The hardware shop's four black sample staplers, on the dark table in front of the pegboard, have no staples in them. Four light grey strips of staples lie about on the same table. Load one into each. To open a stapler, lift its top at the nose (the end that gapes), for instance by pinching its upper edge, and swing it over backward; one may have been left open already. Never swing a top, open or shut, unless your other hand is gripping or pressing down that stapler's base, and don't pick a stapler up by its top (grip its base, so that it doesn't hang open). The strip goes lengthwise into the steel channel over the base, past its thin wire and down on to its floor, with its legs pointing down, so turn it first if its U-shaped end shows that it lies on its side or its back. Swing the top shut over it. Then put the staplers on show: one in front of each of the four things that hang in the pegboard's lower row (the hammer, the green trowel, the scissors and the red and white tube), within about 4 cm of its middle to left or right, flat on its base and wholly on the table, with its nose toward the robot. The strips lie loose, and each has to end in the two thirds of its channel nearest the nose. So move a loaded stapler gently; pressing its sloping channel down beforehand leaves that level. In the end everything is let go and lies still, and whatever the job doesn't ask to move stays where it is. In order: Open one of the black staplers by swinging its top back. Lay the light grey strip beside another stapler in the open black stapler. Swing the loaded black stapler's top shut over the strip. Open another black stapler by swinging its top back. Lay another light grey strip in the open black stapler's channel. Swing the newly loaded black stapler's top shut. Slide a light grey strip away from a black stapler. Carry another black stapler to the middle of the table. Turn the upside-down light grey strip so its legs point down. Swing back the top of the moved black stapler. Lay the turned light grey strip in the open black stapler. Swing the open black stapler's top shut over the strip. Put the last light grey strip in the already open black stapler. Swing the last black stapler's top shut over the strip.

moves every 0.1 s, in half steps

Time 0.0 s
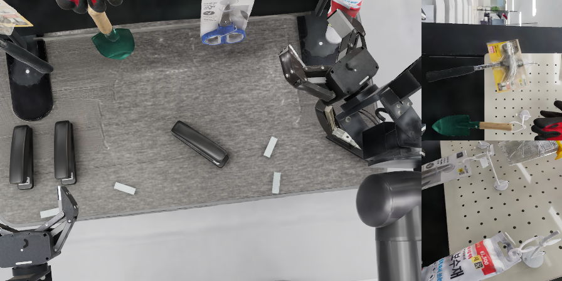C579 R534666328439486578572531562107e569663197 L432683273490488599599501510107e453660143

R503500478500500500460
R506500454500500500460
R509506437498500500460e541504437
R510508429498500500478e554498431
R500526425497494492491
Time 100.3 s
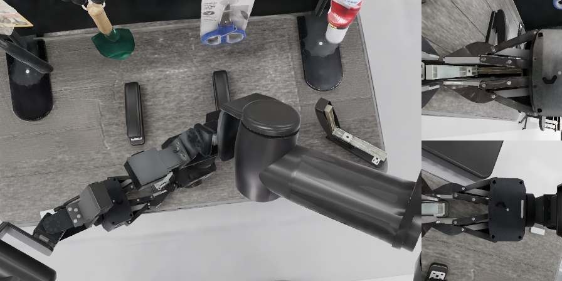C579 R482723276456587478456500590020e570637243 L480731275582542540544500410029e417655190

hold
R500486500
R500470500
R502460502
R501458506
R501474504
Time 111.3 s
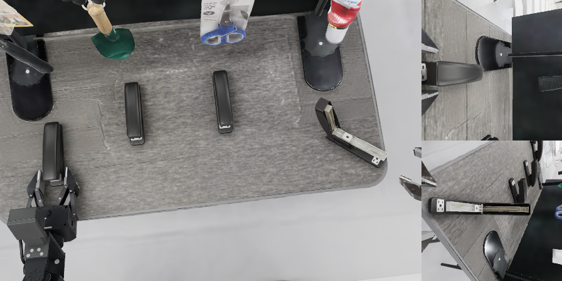C579 R592723281425549545552500585055e619637202 L429732280490543590599500511045e416657164

L499496504
L499496504
L497496504
L498496502
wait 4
R485512504500502500490 L501492480
R470524510500502500490 L503484460
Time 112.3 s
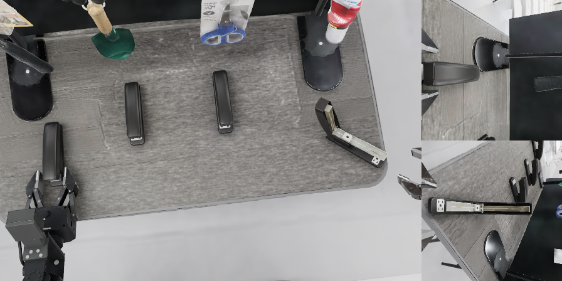C579 R592724281426549546553500585053e619637202 L429730279490542590599500511045e416657164

R462526513500500502490 L508476445
R465522517500502500495 L508466443
R467518520 L507460450
R471514518 L505460460
R482508514 L505474476
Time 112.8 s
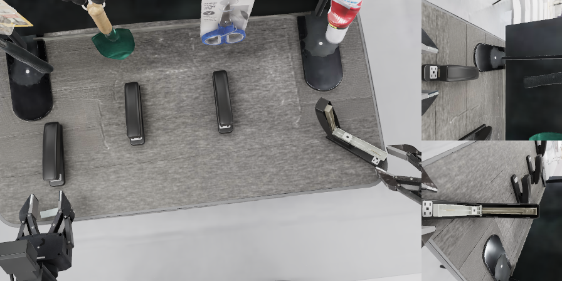C579 R583730285426549547553500584043e613643205 L430721267490542590599500511045e407650153

R482508514 L504494488496510499488
R480512515 L501504494492516499488
R482506512 L496502497496510501492
R491502507500500502460 L500500500492516501500
R497500504500500500460 L503504496486528500500
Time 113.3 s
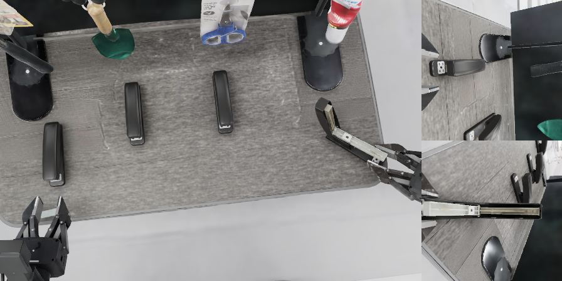C579 R580732287426549546554501584029e609645207 L431721265503549587600500497034e401645154

R499498504502500500470 L496498501486532502500
R500498502500498500472 L496500499486532502500
R500498502500500500472 L498500500487534504500
R499498504502500500472 L496502499487534506500
L496500499485532506500
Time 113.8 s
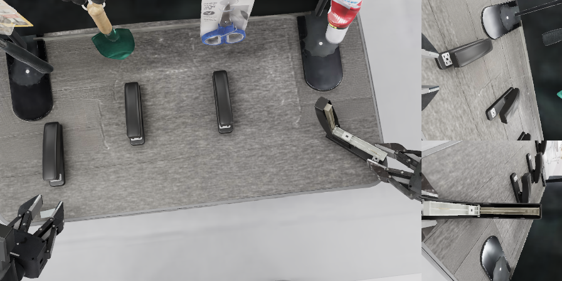C579 R580731287426548546553500585029e609645207 L431722264526561575595500467034e392636160

L496500499485532506500
L498500502487532506500
L496502501489532509500
L492502501488532511500
L492502501488532511500
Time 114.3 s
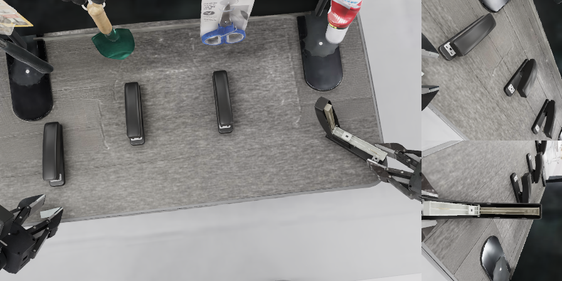C579 R580731287426548546553500585029e609645207 L431723263542571556580499440034e387631168

L492502501488532511500
L494504501488532513500
L494502501490532513500
L495500503492530513500
L494504501492530513500
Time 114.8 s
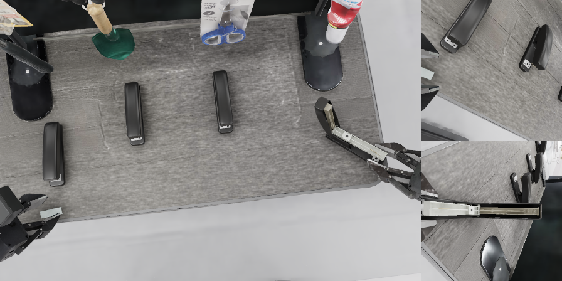C579 R580731287426548546553500585029e609645207 L429724262547581535559500419034e386630175

L498504502492532513500
L496504501492532513500
L498502502494532513500
L498502502494532515500
L500504500494532515500
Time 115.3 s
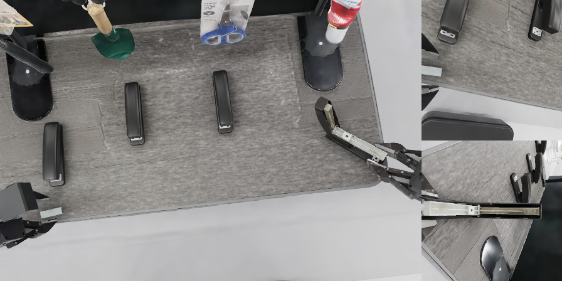C579 R580731287426548546553500585029e609645207 L428725261543589515533500405034e387630182

L500502502496526512500
L498502502499520508500
L498502502499510504500
hold
hold
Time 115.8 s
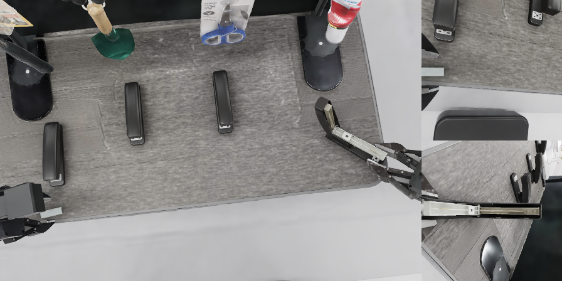C579 R580731287426548546553500585029e609644207 L428725261540591509522500402034e388631185

hold
R490482499 L504518501500502502491
R480464497500498500490 L508536501500502502491
R459474486498492500490 L510534499500500500492
R442494482498490498490 L502526500
R433502485500490500490 L500520500
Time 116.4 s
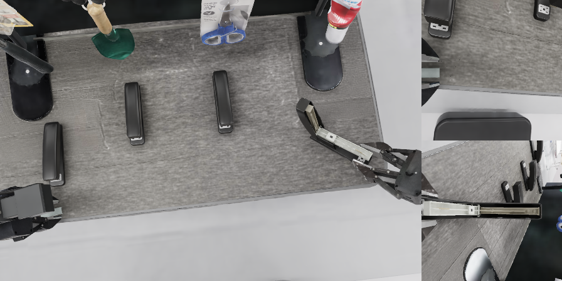C579 R570727286424549543550500587029e615640205 L429732262540591509521500402024e391634186

R435500487500490502490 L500512498500500500475
R431500491500492500490 L500504498500500500475
R428498492500492500490 L500502498500500500486
R429498490500490502490 L500502498500500500489
R427498490500490502490 L500502498498500500489
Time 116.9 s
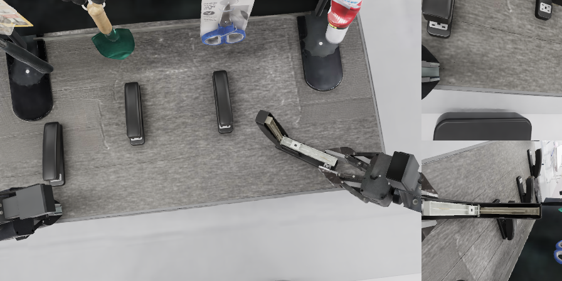C579 R554728284421549537543500590029e614641206 L429732262540591509521500402011e391635187

R429498490500492502490 L500502498498500500489
R428496492500492502490
R426498492500492500490
R428498492502492502490
R429496490502490502490e477518503
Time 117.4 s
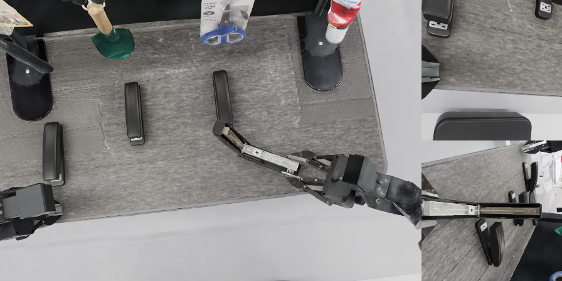C579 R538728282419549532537500593029e611643208 L429732262540591509521500402011e391635187

R427500490500490500490
R429496490500492502490
R429496490500492502490
R426496492500492502490
R428496492500492502490
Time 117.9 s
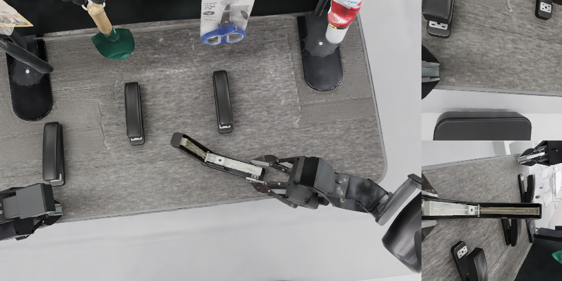C579 R520728279417549525529501596029e604647210 L429732262540591509521500402011e391635187

R456496494
R466498495502496502490
R466502495500496500490
R462502495500496500490
R468498496
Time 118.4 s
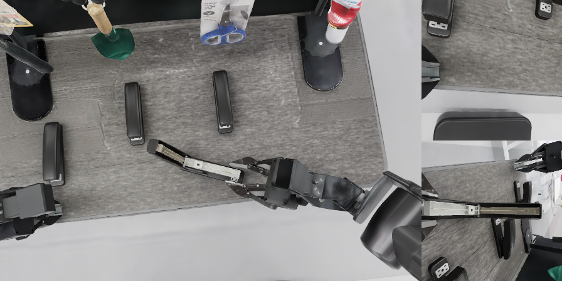C579 R511728278416549522526500597029e600649212 L429732262540591509521500402011e391635187

R474498496500496500490
R482500496
R490504499
R496514499
R496516497
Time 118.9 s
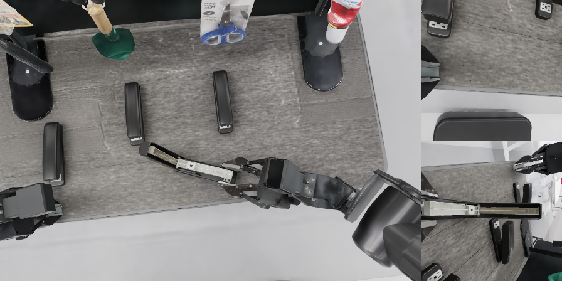C579 R509730278415549521524500597029e598650213 L429732262540591508521500402011e391635187

R494514497
R494512497
R496508497
R498502498
hold
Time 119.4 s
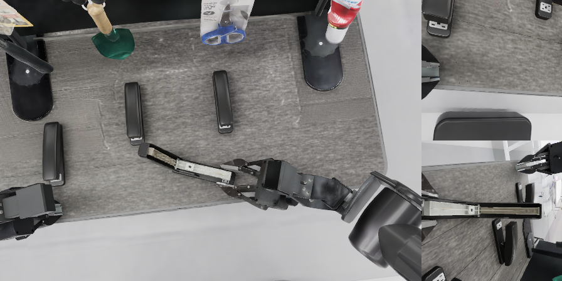C579 R508732278415549521524500597029e596651213 L429732262540591508521500402011e392635187

hold
L508480501500502500490
L516458502
L543460512502508498490
L562474521503512496490
L576482520503514496490
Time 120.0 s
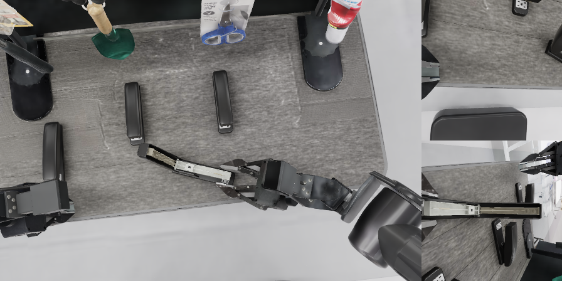C579 R508732277415549521524500597029e596651213 L438727263541591506515499401011e392635189

L548486515502508498490
L548486515503508496490
L558486516500510498490
L576482520503514496490
L552484517503510496490
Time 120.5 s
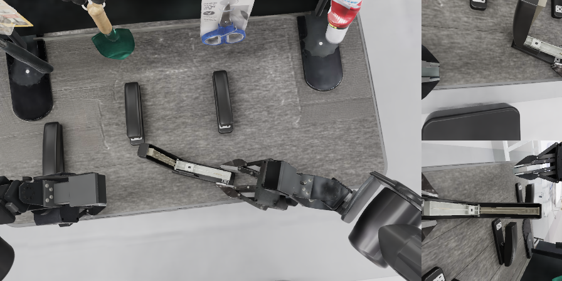C579 R508732277415549521524500597029e596651213 L451725266543590503508499400011e397638194

L548486515502508498490
L558484518502510498490
L576480518501514496490
L550486515500510498490
L546488516502508498490e528516518
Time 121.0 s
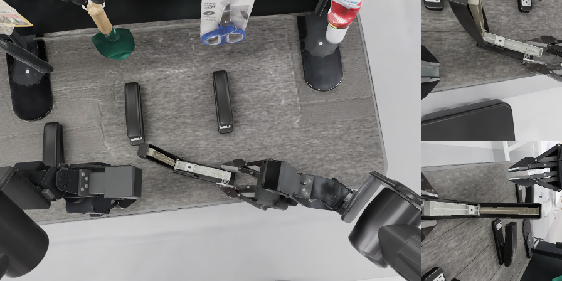C579 R508732277415549521524500597029e596651213 L466722269544590499498499400011e403641200

L556488518502510498490e535518523
L574484518501512496490
L546488514500508498490
L546486516502508498490
L556486518500510498490
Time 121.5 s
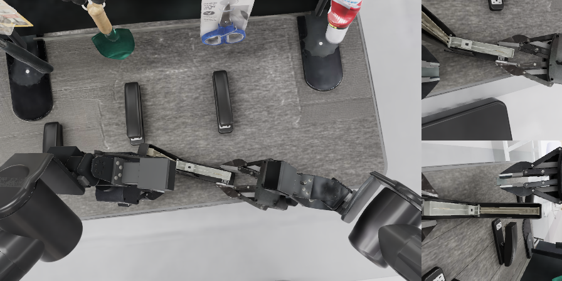C579 R508732277415549521524500597029e596651213 L478720272545589495491500400011e410644206

L574482520500512498490
L546486516502508498490
L546488514502508498490
L554488517500510498490
L566484517500512498490
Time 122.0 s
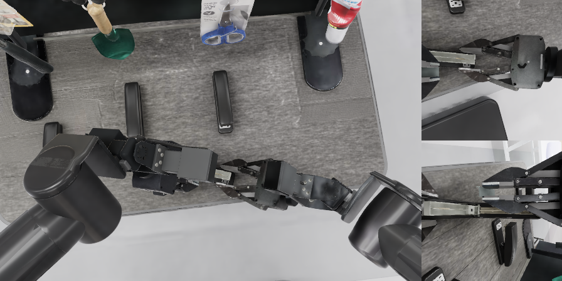C579 R508732277415549521524500597029e596651213 L496717275547588490481499402012e421645214

L546488516500508498490
L535494513500506498490
L529498510500504500490
L529498508502506500490
L523498509
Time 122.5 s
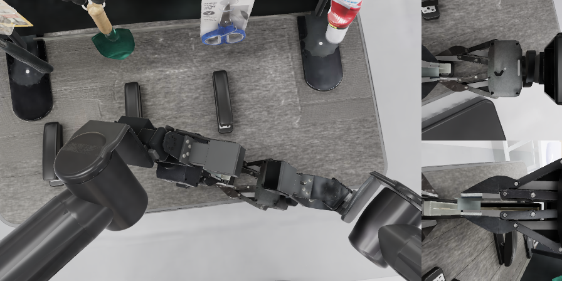C579 R508732277415549521524500597029e596651213 L504717277547588488476500403012e428645218

L511498508
L503504505
L499510504
L500512502
L500512502
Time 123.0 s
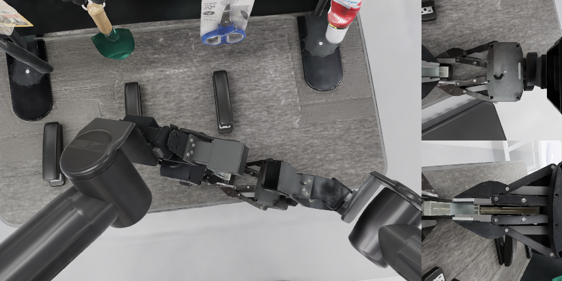C579 R508732277415549521524500597029e596651213 L505719278546588488475500403012e430645219

L502514500
L502508500
hold
hold
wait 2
L502506498500502498490
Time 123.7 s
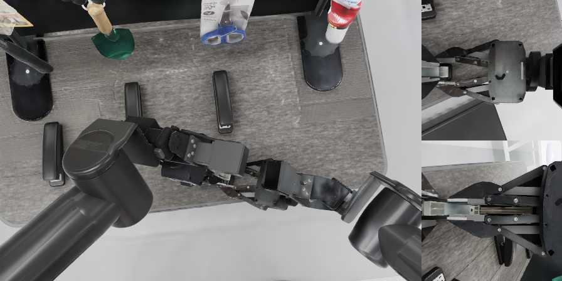C579 R508732277415549521524500597029e596651213 L506720278547588488475500403012e431645219

L503510496
L501510496
L502508498
L502510498
L500506498
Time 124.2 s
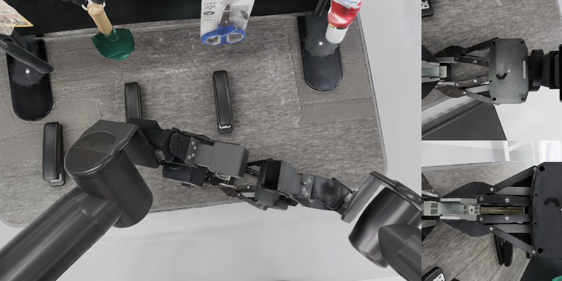C579 R508732277415549521524500597029e596651213 L506722278547587488474501403012e432646219

hold
hold
hold
L500500500500500500514
L500500500500500500509
L500500500500500500506
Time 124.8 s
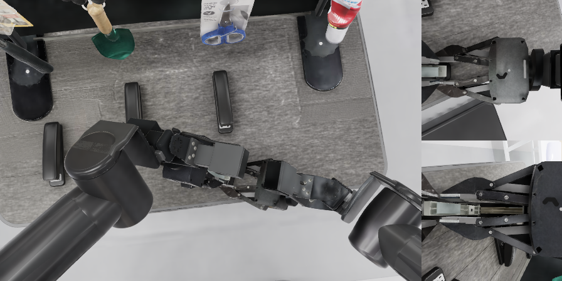C579 R508732277415549521524500597029e596651213 L506723278547587488474500403020e432646219

hold
hold
hold
L500486500
L500470500
L500462502
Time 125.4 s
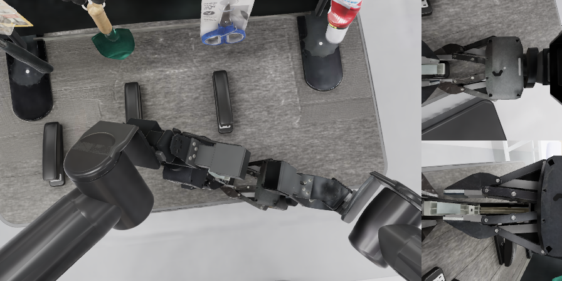C579 R508732277415549521524500597029e596651213 L506720277547587487474500403020e431645219

L499460506
L499474504
L499488504
L498496502
L498496502
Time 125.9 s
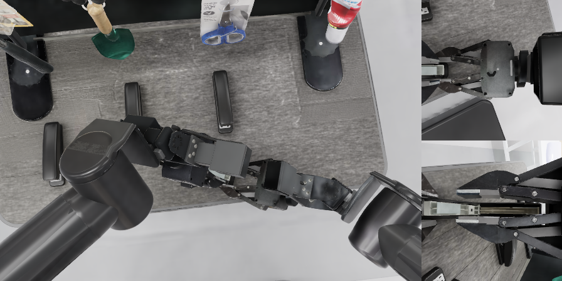C579 R508732277415549521524500597029e596651213 L506716277547587488474500403020e429645219

L498498502
L499498504
hold
hold
hold
hold
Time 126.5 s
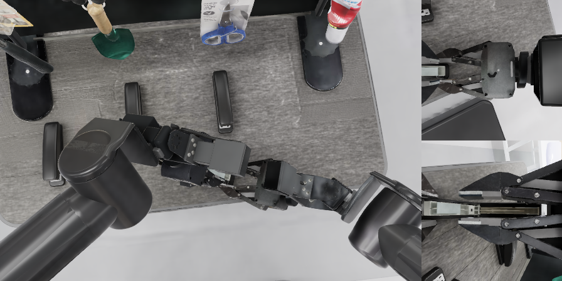C579 R508732277415549521524500597029e596651213 L506715277547587488474500403020e429644219

L492478501500500502489
L483456504499500504489
L458438514505500509493
L437432520506500515500
L426458524506500517500
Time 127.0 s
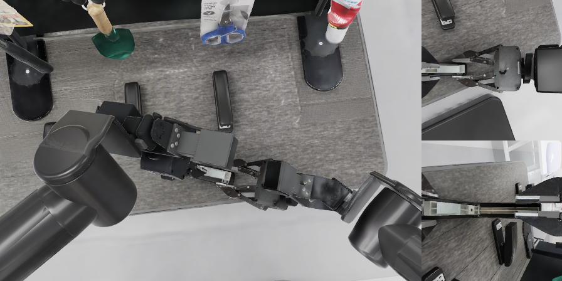C579 R508732277415549521524500597029e596651213 L498705279541590488475499403009e423640220

L430484525506500515500
L431502517504500515500
L431500517506500517500
L429500519506500517500
L431500519504500515500
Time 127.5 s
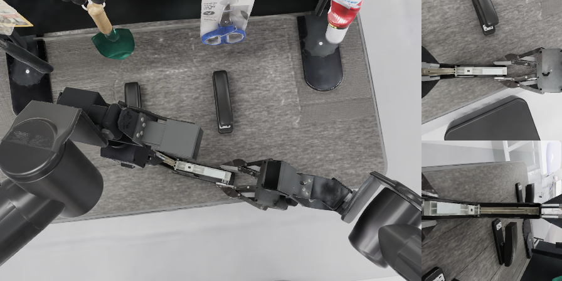C579 R508732277415549521524500597029e596651213 L479703285527596493475500403009e415635220

L429508519504500515500
L427514518504500517500
L438516514504500515500
L466532510503500508500
L490552503
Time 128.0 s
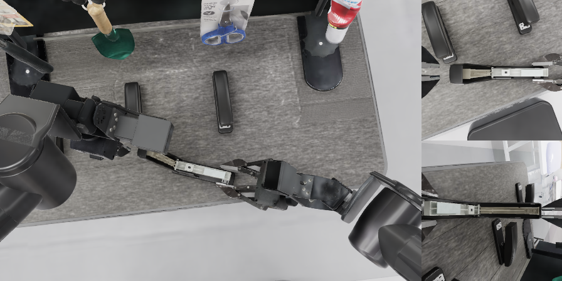C579 R508732277415549521524500597029e596651213 L465708289517598496475501403009e412633220

L517532492
L534504485
L555482483499502496500
L565476481499502494500
L553480485
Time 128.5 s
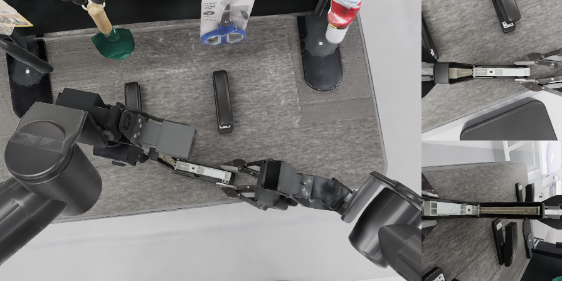C579 R508732277415549521524500597029e596651213 L475707286519598495475500403009e416635221

L557490484499500494500e524518499
L565498481499500494500e533524498
L565500479497502494500
L561512480497502494500
L563524482499500494500
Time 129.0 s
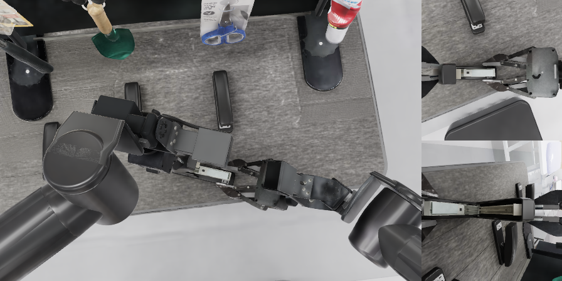C579 R508732277415549521524500597029e596651213 L490707282524597494475501403009e423639222

L557526480
L551536481497500495500
L551548483497500494500
L532536484
L520526489
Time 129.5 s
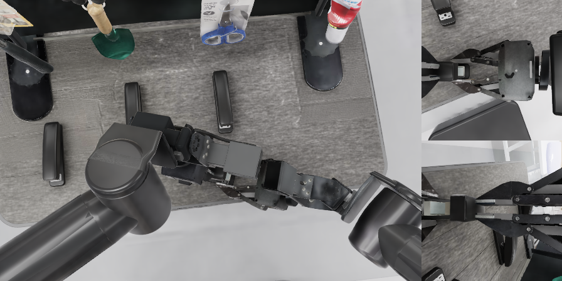C579 R508732277415549521524500597029e596651213 L501715279528596493475500403009e432643221

L519528495500500498500
L521534491499500496500
L520538489
L505504493
L495472495
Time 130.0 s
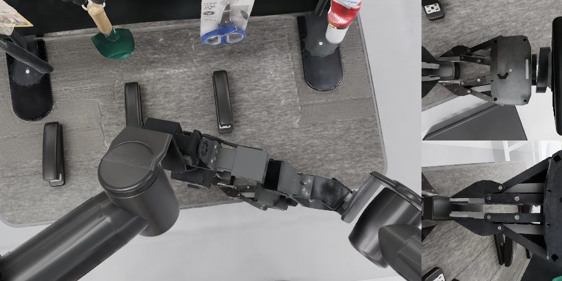C579 R508732277415549521524500597029e596651213 L504719278529595492475499403009e434645221

L485454504
L485452508
L491470507
L497490504
hold
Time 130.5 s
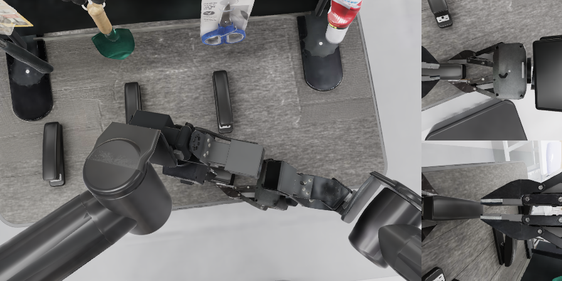C579 R508732277415549521524500597029e596651213 L502712279530595492475500403009e430643221

hold
R504476501500502500490 L485498490499492496540
R506452503500504500490 L472494482499484492540
R523436509502516502490 L459494476497476490540
R539436511502524500490 L458492470498474488531
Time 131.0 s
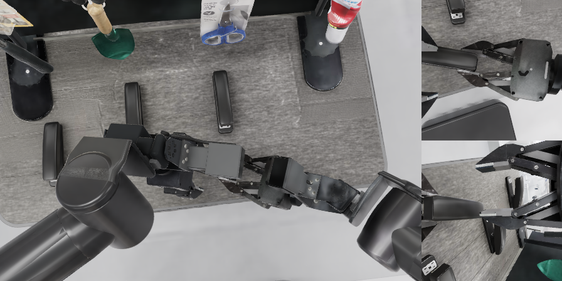C579 R510722279417548528532500595029e604647211 L496710276536593496488500401055e423645215

R538452501500520500490 L463494475497478490519
R542468504500526500490 L460494470498474488509
R551480509498534500490 L450490467500468484500
R560492506498536500490 L439492461500464484500
R560500506500536500490 L441492460500464484500
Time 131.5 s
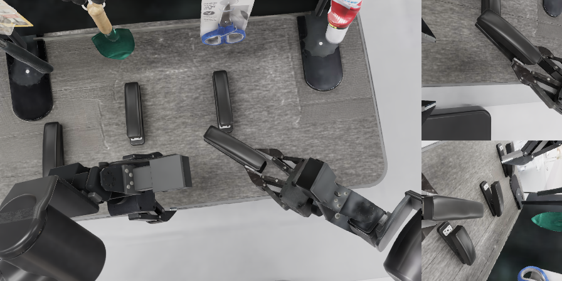C579 R523715282428548551558500582029e614642203 L483707269547588508515501401069e412649198

R558504506498538500490 L441492460502466484500
R556504506498538500490 L439492459502464484500
R556502506498536500490 L439492459504464484500
R555502508498536500490 L439492459504464486500
R555502510500536500490e501506464 L439492459504464486500
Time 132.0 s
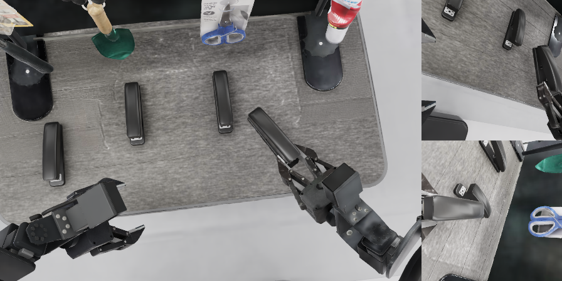C579 R538715286450549572582500557029e617641196 L468703261553580528546501411069e405650172

R555502508500538500490e497510463 L439492459506464487500
R554506505500538502490 L437494457506464487500
R552506505500536502490 L437494457506464487500
R553524509498538500490 L448494465505470491500
R549538509498536500490 L462498471505478493500
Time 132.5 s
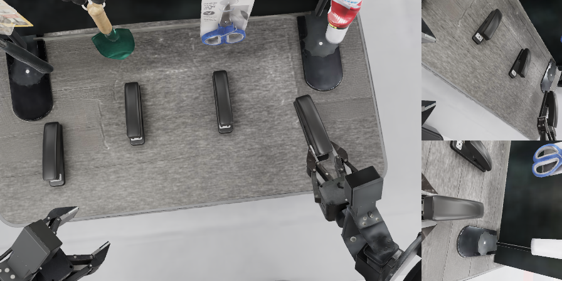C579 R552718289477548585597500526029e615644189 L454700253550572549569500428069e407647148

R530530504500522502490 L480500483503488496500
R518530502500514502490 L491504489
R518534504500512500490
R516534502500510500490
R514526504500508500490
